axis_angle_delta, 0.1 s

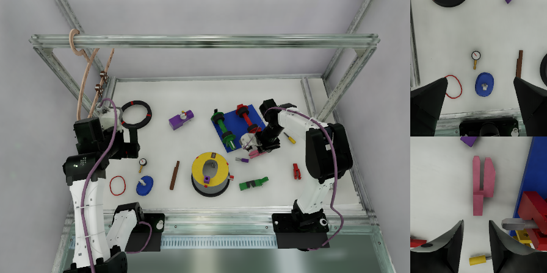R 306 -216 50, -9 24 -97, 93 36 0, 35. L 218 312 270, 74 -6 -67, -8 -100 0, 89. Camera -167 16 969, 51 3 -86, -1 -100 -4

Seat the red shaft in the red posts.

right position: 0.2 0.3 -1.7; rotation: 0.46 -0.83 -0.31 0.1; gripper: 3.5
left position: 0.0 0.0 0.0; gripper: 9.0
